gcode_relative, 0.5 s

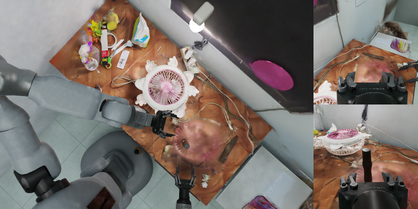R 386 -163 131, 64 65 -42, 71 -70 -1, 64. L 459 37 345, 46 -61 -64, -79 -61 1, 69. Camera 419 118 1197, 4 5 -100, 79 -61 0

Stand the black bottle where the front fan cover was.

M2
